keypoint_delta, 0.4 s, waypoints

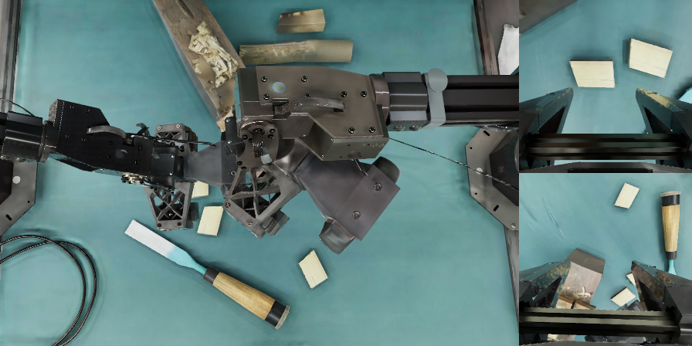R 52 543 85, 26 95 -19, -63 1 -78, 61. L -103 732 125, 19 98 1, 4 0 -100, 62. Camera 797, 1 98 19, 100 -1 0

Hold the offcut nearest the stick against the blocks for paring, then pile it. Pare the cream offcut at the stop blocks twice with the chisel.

R499522446485508509487500496 L499503505499501496496501505
